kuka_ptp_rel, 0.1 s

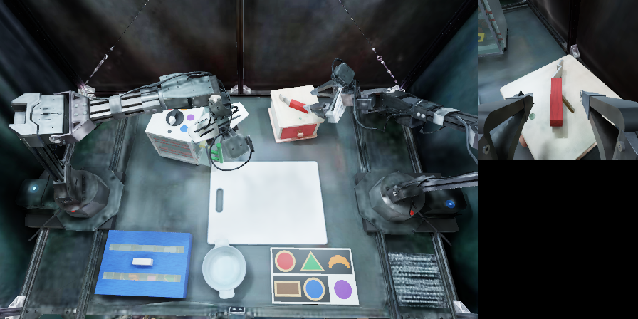R joints -70 -15 53 -90 -38 65, 282 -222 168, 37 78 -51, 90 -43 -1, 46. L joints 15 15 -14 1 88 71, 122 52 206, 1 1 -100, 54 -84 -1, 31. Camera -255 -14 878, 42 1 -91, 1 -100 -1

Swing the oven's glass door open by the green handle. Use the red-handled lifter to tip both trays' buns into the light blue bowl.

R: GRIP(45.0)
L: GRIP(30.1)
